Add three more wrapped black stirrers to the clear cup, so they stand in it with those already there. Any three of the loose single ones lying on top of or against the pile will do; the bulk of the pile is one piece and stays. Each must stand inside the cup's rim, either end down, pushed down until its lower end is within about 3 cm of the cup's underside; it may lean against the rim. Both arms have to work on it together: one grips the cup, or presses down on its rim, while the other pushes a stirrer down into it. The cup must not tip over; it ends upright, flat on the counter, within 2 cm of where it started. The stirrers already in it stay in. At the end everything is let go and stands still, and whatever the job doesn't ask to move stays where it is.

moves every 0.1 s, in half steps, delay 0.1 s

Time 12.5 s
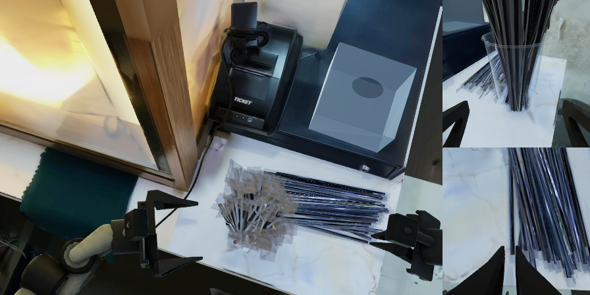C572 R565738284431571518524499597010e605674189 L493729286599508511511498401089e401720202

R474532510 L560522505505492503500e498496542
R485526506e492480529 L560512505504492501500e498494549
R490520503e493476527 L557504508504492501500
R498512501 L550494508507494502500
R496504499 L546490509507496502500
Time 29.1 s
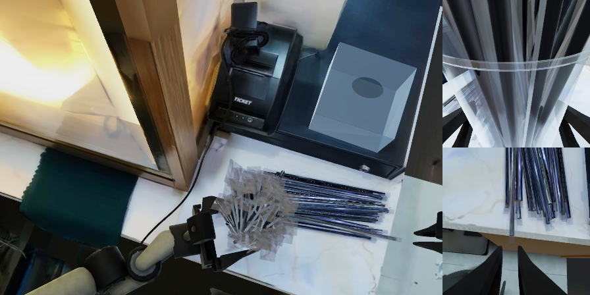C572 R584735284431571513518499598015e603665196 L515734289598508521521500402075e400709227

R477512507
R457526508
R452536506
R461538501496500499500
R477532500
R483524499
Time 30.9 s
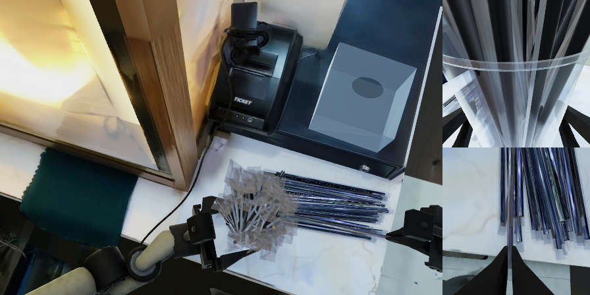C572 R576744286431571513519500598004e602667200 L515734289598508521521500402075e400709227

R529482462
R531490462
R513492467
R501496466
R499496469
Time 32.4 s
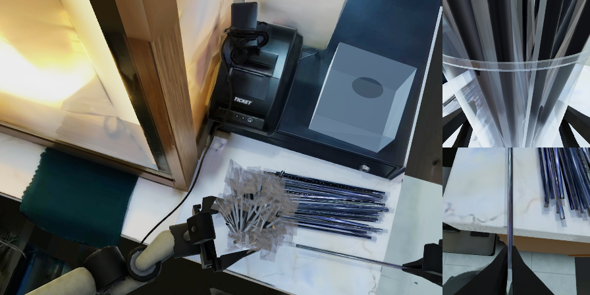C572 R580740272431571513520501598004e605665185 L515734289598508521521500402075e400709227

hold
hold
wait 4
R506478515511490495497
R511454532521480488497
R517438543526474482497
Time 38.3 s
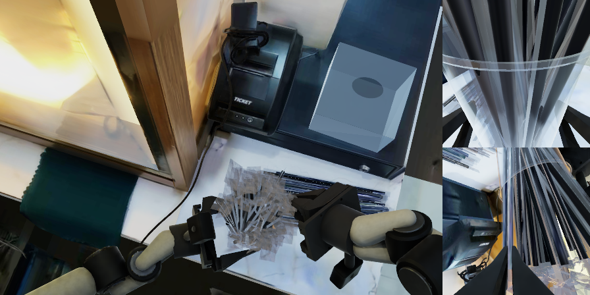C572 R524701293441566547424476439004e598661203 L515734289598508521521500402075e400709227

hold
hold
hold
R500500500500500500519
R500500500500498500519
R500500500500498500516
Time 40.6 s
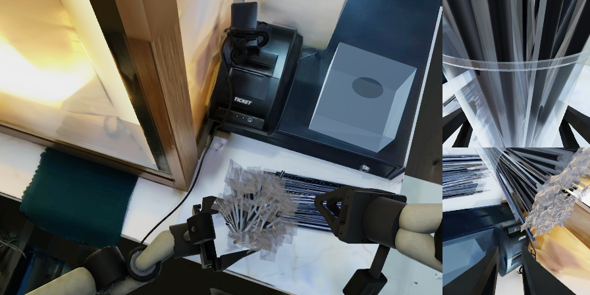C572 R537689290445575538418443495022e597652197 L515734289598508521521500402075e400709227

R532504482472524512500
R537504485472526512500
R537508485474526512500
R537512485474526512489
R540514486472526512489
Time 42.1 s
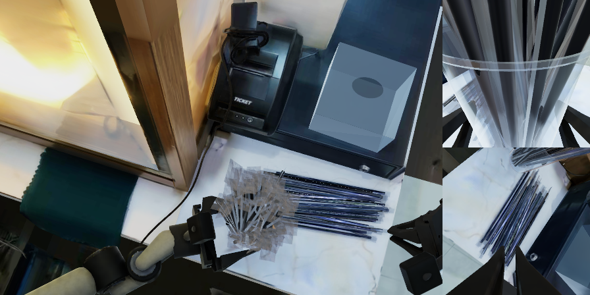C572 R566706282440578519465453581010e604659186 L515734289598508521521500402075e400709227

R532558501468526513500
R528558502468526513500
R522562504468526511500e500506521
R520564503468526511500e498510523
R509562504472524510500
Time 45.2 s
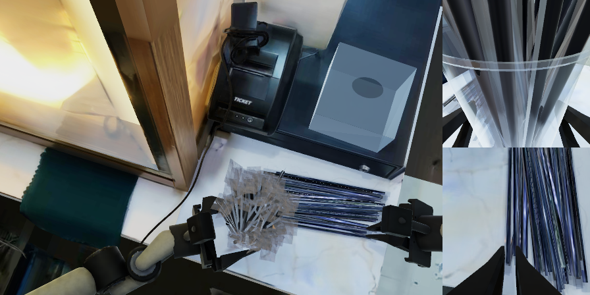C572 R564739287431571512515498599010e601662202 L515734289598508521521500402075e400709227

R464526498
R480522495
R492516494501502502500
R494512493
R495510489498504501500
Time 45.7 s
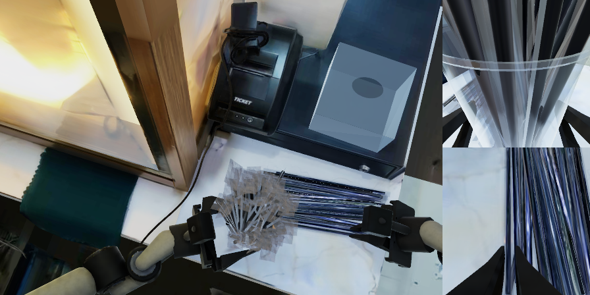C572 R559744288431571513517499599010e600663205 L515734289598508521521500402075e400709227

R497510488498506501500
R499512488
R500512487
R500512487
R500512487
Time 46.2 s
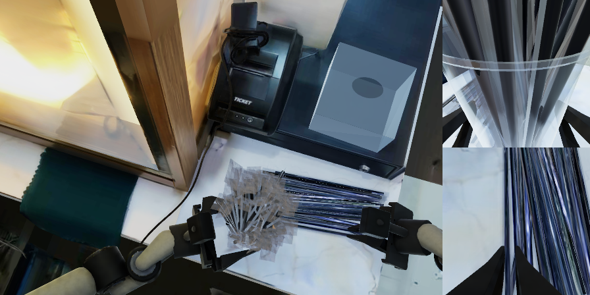C572 R558744288431570516520498598010e600663204 L515734289598508521521500402075e400709227

R500512487498500499490
R500512487498500499490
R501512489
R501512489
R502510491
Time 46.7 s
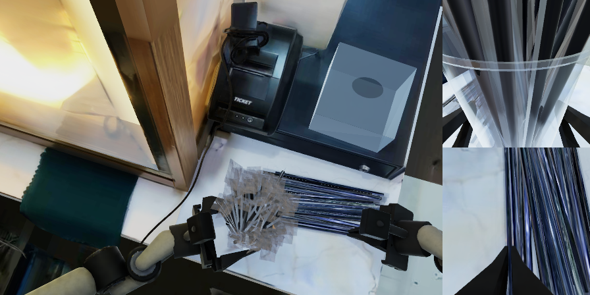C572 R558744288431570517520497598003e601663203 L515734289598508521521500402075e400709227

R502502493
R504496493
R531488485
R553482480
R553476489
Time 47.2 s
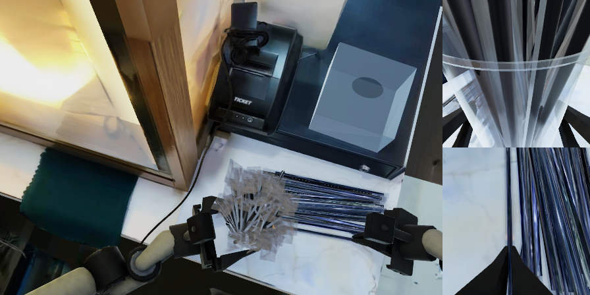C572 R562745284431571514520501598003e601662201 L515734289598508521521500402075e400709227

R538474489
R527474486
R518478482
R511480486
R510480493
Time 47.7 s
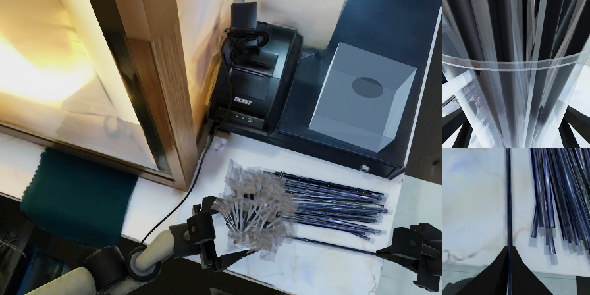C572 R571744278432572514521501598003e604664193 L515734289598508521521500402075e400709227

R507482496
R505484494
R505484494
R505484496
R506482498
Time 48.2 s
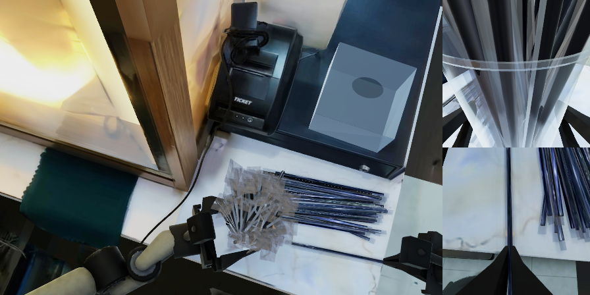C572 R573743275431571514522501598003e605664189 L515734289598508521521500402075e400709227

R504484499
R499486504
R496486507
R497488505
R498486507
R496486507
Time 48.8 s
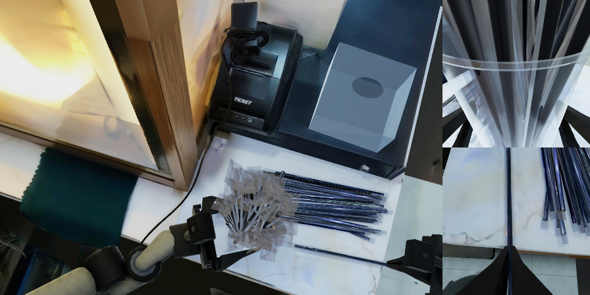C572 R574742274432571515522501598003e605664187 L515734289598508521521500402075e400709227

R497490505
R499492504
R499494502
hold
hold
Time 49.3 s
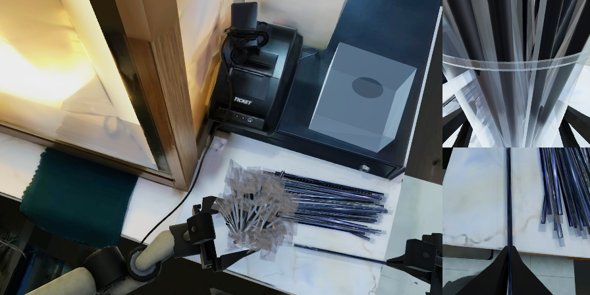C572 R574741274431571515521500598003e605663187 L515734289598508521521500402075e400709227

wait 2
R505472511508490491498
R511444524517480480498
R514422535526476474498
R514422533526476474498
R510426528524478474498
R506424529523478472498
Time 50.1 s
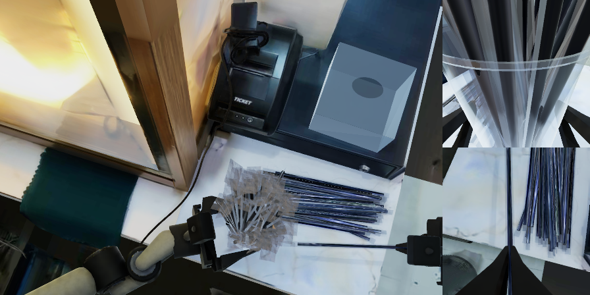C572 R575727280440578516502481598003e603658187 L515734289598508521521500402075e400709227

R500418529523476472498
R495418526523476472498e491478498
R495422524524478474498e491480498
R488422524522478477498
R484422523522478475498
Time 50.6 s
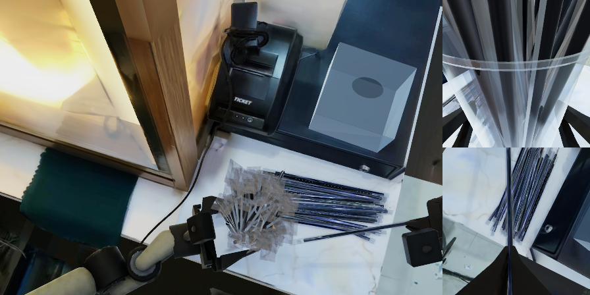C572 R572707286454586522476464590002e601651187 L515734289598508521521500402075e400709227

R480422525523478472498
R475426520523478472498
R473428520524478474498e485476504
R464430519526478476498e485478504
R463436517524478476498
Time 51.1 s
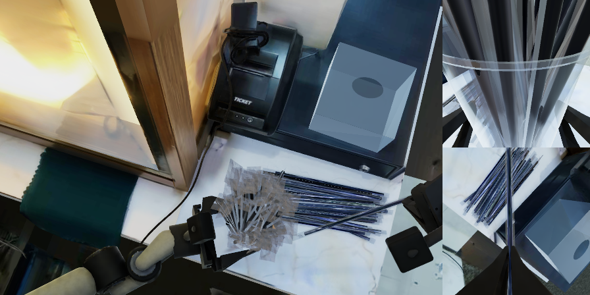C572 R565687291468589532449455573002e597643188 L515734289598508521521500402075e400709227

R458444514522478475498
R451444512524476474498
R449450511524476474498
R448460507524476476498
R442472502522476475498e487486500
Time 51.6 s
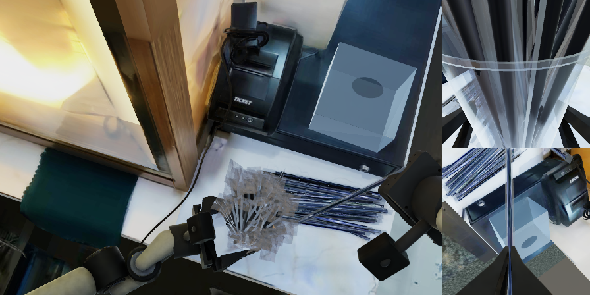C572 R554673294479587545427455551002e592637189 L515734289598508521521500402075e400709227

R444476500522476475498
R443486498522476477498
R444498495522476477498
R445512491523476479498
R450520492524476481498
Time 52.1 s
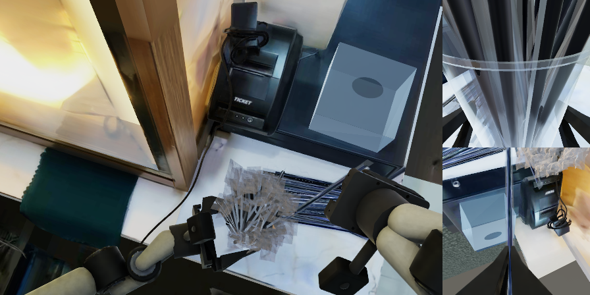C572 R539669292486580558409466524002e590635188 L515734289598508521521500402075e400709227

R457542488519474486498
R466556489516476491498
R479552494510484497498e526544509
R482550497508484500498e527550513
R485558500508484500498
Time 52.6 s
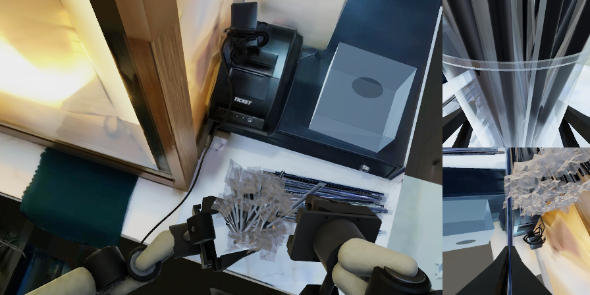C572 R530680289482573566403476501002e593640189 L515734289598508521521500402075e400709227

R487558498504486501498
R484558496504484501498e518548513
R487548504507484504498e521556515
R490556503502486506498
R496536501499492504498
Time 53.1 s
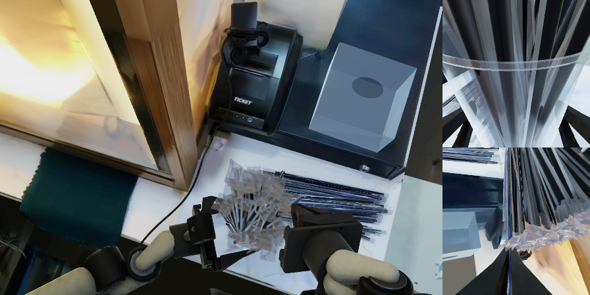C572 R527693289474570566404477486002e597651191 L515734289598508521521500402075e400709227

R492524500501492504498e509534508
R492524502502492501498e511540509
R496536499499494502498
R496528501499494502498
R494516500501494502498
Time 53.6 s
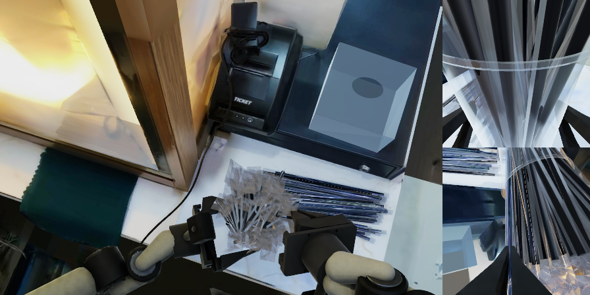C572 R526700289469569565405476480002e600659193 L515734289598508521521500402075e400709227

R494516502501494502498e506528505
R494518500e506534505
R496520501499496502498
R499520502
R497510503
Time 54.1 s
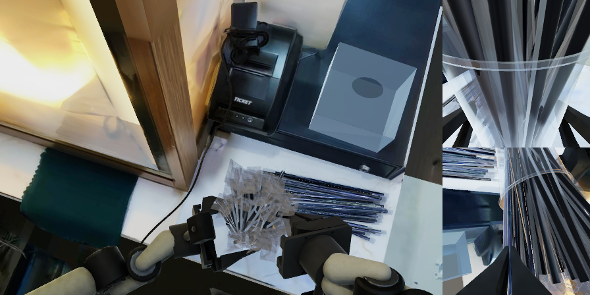C572 R525704288466568565406477476002e600663194 L515734289598508521521500402075e400709227

R496506501
R496502501
hold
hold
hold
hold
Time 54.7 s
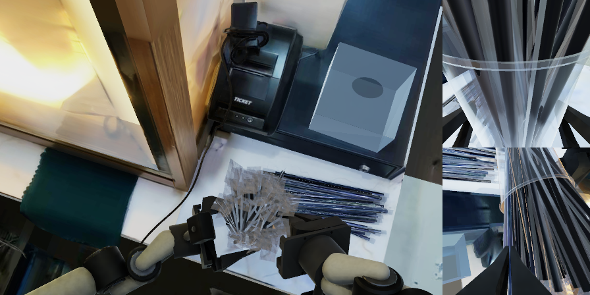C572 R524705288466569564406477475002e600664194 L515734289598508521521500402075e400709227

hold
hold
hold
R501498502502500501521
R501500502502500501521
R500500500500500500516
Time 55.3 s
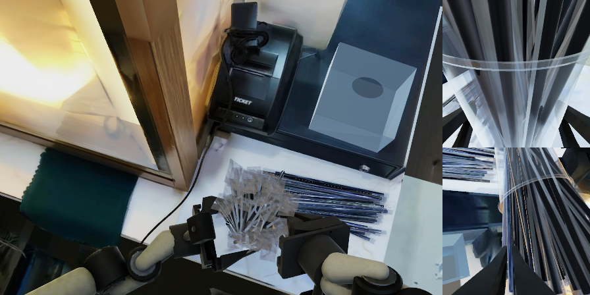C572 R524705288465568565406476474013e600664194 L515734289598508521521500402075e400709227

hold
hold
hold
hold
R508474498 L500498500500500500515
R513446496 L500500500500500500515
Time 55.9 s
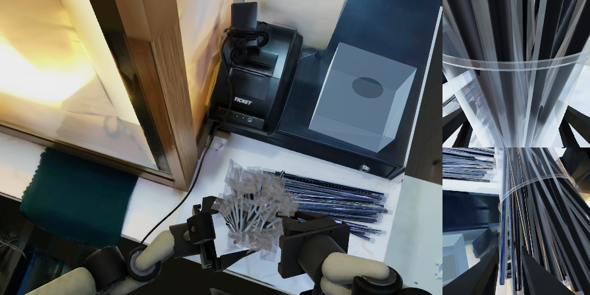C572 R524705288465568564406476474021e601664194 L515734289598508521521500402076e400708227

R524430491 L491500496500500500511
R528432483 L482500497e486452517
R536454473 L463500494501502502500e479416529
R540468472e510538464 L454504491
R536478473e509542466 L452510493499504504500
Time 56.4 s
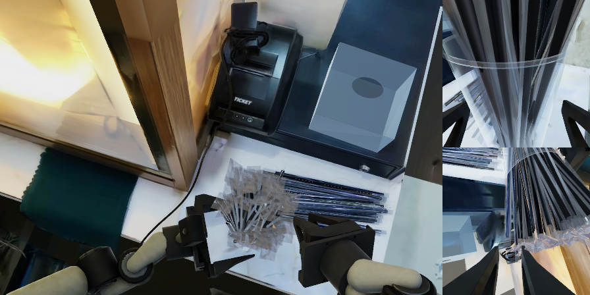C572 R530692284465568564406477474021e601664188 L511733287598507519519500402088e398699230

R532492480 L461508495499504504500
R527500486 L468500499499506504500
R524496489 L476498497499506502500
R520496490 L479500498
R517498493 L482504497
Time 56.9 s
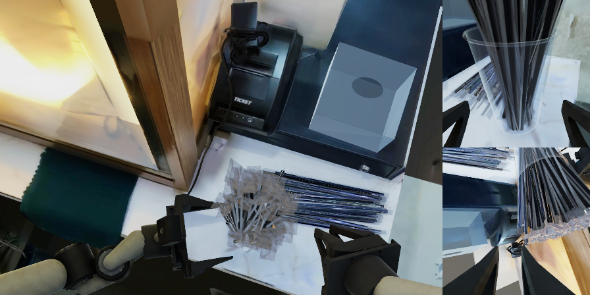C572 R536690280465568564406477474021e603670182 L503732286598508516515501401088e397682236

R513498494 L485502498499502502500
R513498494 L485502498
R513498494 L485500498498504501500
R513498494 L485502498
R510498497 L489502499
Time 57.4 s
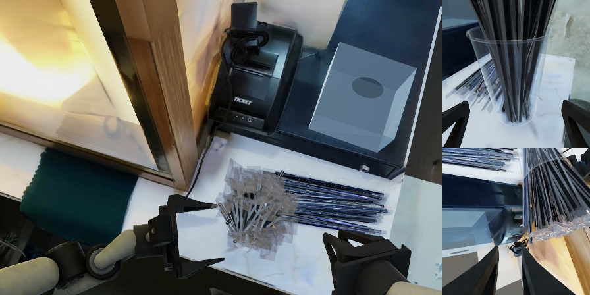C572 R539689278465568565406477474021e603672180 L500732286599508513513501401088e398677238

R504500499 L494504500
L496504499
L498504499
L498504499e498504492
L498504501
hold
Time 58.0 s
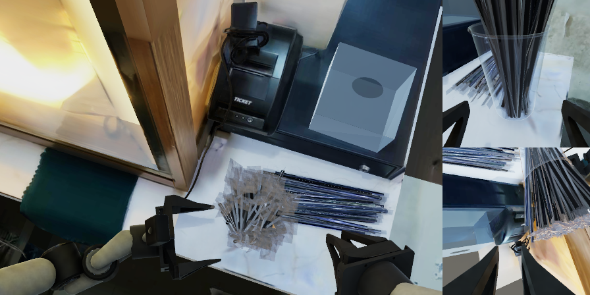C572 R540689278465568565406476474021e603672180 L499732285599509513513500401088e398675238

hold
hold
hold
hold
hold
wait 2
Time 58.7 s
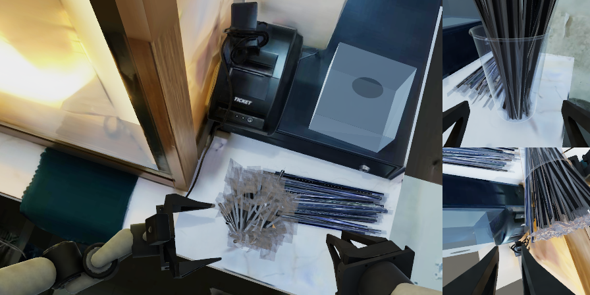C572 R540689278465568565406476474021e603672180 L499732286599509513513500401088e398676238

hold
hold
hold
hold
hold
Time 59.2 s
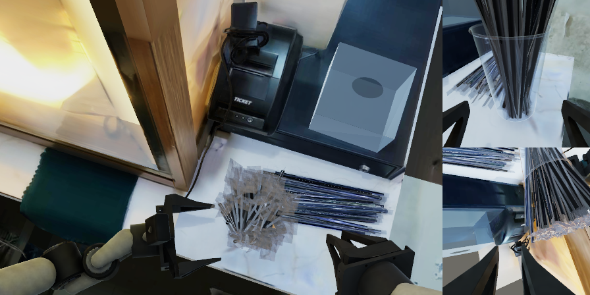C572 R540689278465568565406476474021e603672180 L499732286599509513513500401088e398676238

hold
hold
hold
hold
hold
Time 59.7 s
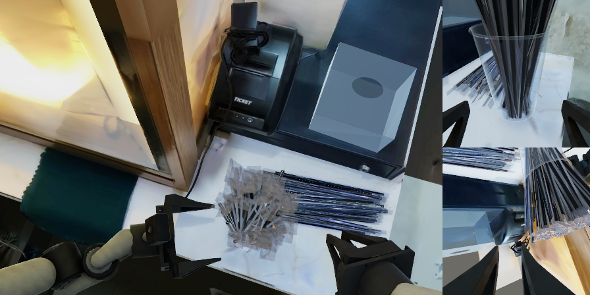C572 R540689278465568565406476474021e603672180 L499732286599509513513500401088e398676238

done
